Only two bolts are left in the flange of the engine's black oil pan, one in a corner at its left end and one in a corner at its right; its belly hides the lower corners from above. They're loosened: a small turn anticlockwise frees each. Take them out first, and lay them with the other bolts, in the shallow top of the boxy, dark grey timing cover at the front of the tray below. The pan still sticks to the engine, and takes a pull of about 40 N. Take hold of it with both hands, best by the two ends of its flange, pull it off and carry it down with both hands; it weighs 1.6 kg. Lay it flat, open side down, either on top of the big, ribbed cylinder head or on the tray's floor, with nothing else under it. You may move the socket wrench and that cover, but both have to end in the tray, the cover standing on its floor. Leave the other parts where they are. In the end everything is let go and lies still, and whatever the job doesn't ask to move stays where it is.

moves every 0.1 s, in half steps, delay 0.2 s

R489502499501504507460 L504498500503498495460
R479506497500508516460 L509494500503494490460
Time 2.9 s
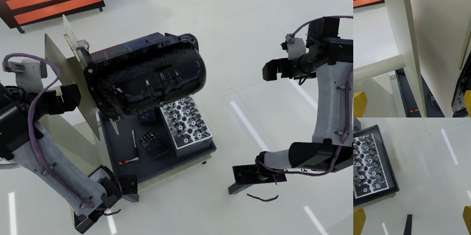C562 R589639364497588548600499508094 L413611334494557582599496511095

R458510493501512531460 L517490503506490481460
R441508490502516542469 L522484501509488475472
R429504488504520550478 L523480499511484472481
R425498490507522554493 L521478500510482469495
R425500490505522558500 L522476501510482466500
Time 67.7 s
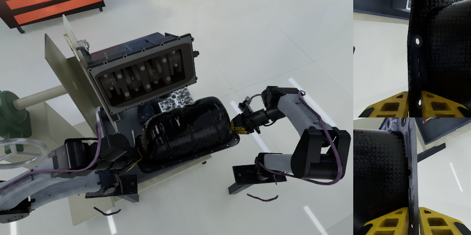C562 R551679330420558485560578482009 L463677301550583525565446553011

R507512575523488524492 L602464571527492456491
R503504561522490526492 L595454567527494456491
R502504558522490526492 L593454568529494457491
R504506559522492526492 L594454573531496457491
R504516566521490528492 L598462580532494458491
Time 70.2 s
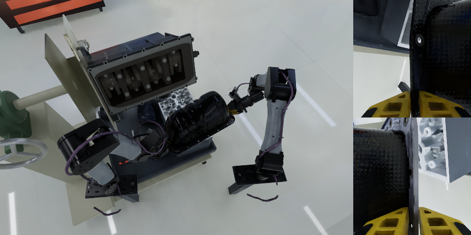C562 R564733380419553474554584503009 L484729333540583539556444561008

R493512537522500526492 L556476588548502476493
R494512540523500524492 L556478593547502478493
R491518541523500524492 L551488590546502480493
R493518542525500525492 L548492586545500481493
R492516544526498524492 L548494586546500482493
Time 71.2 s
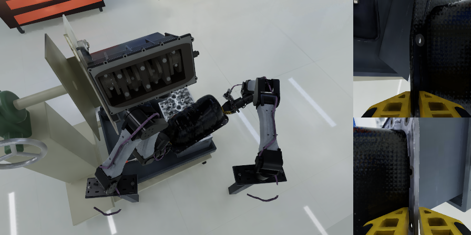C562 R562755392418552476550585513009 L483754342537579548556439557008

R483500534529496523492 L515512554538498494493
R482494531527496522492 L513506551537498495493
R488490521522498522492 L516498541531500494493
R491496511516498520492 L516498532524500495493
R495498504512500520492 L517498523516502493493
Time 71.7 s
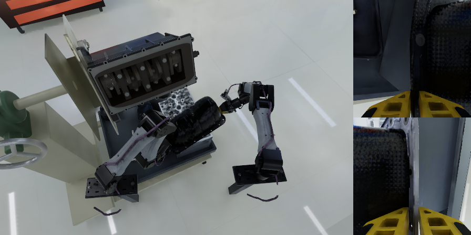C562 R560764397418554479549584523009 L482767346535575556556435551008

R496498500508500518492 L517500519511500492493
R497492496505500516492 L516500513508500490493
R498492495503502515492 L515502511507500492493
R499494493501502514492 L514504508504500493493
R500496491499502513492 L513508505502500492493
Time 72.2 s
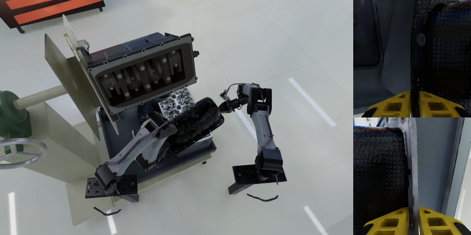C562 R560767400417553482546583530009 L482770348534572561558433546008

R500500491498502512492 L511512504501500494493
R501498489498502512492 L511512504501500494493
R500498488498502512492 L510512503
R501498487498504512492 L510512503
R501498487498504512492 L510512503
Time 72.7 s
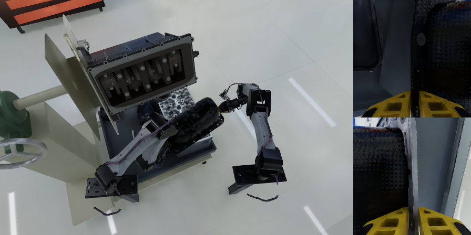C562 R560768400417552482546583531009 L482771349535570562557432545008

R501498487498504512492 L510512503
R501498487498504512492 L510512503
R501498487498504512492 L510512503
R501498487498504512492 L510512503
R501498487498504512492 L510512503
R501498487499502511492 L510512503
R500498488498500508492 L510512503
R500498488499500506493 L510512503
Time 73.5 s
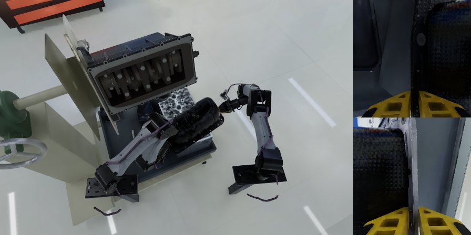C562 R560768400415550483544584530008 L482771349535570562557431545007

R500498488499500506493 L510512503
R504496497502504505517 L501500498501496498519
R510496508503508504517 L491488495503494499519
R517492507502506501513 L487484490502494501515
R524480506497506501500 L483482486503494504500
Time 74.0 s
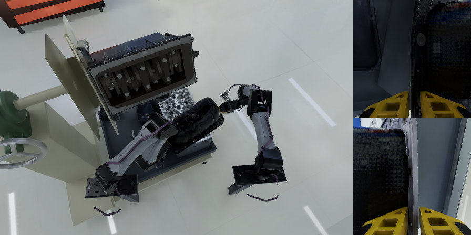C562 R560769400414549484543585531017 L482771349535569563556431545017

R534472505497506501500 L489476487503496502500
R542466503496506500500 L497468489505496498500
R547442490491504500500 L509452491506498497500
R548418479489502499500 L519442490505498496500
R541396468489498499500 L529432489503500495500
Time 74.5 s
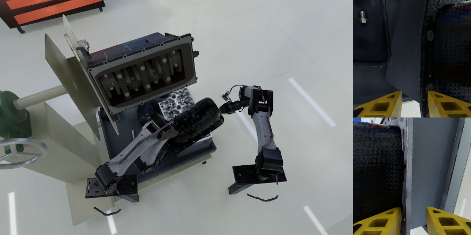C562 R562769399413548486542584534024 L479769345533571562557433547025

R537388463490494497500 L531434485500502496500
R528420474493496496500 L514460487
R524456481491498495500 L499486490
R518486485489500496500 L488504493498496508500
R517496482484500496500 L485506494498496508500
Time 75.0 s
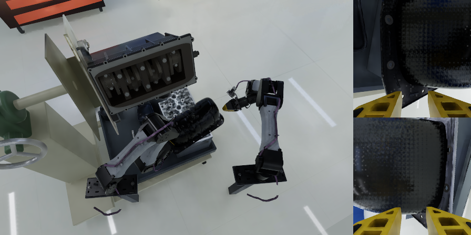C562 R566752395413547485539585535024 L486757343539568562554428544025

R517496482484502496500 L489502496499496506500
R516496484484502496500 L491500495500496504500
R516498484484502496500 L492500498
R518498485486502497500 L494498499
R518498485484502496500 L494498499
